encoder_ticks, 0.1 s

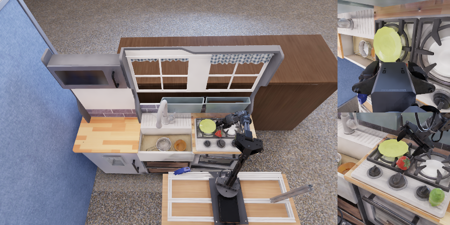R joints -18 17 15 38 72 -38, 326 -1 81, 2 60 -80, 7 -80 -60, 55. Camera -212 242 1057, 53 5 -84, 4 -100 -3
1843,2245,2214,2478,2869,1617,55

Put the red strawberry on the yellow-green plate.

1886,2204,2229,2390,2836,1636,56
